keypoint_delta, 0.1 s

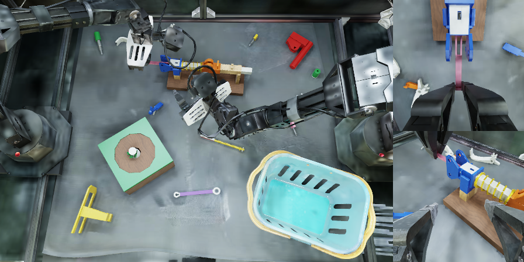R -42 787 400, -59 33 73, 77 -3 64, 61. L -160 786 477, 1 100 -1, -10 -1 -99, 7. Camera 862, -2 95 32, 100 2 0

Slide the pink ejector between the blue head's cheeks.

R497488500493493496499496503 L509499499500500507499500492
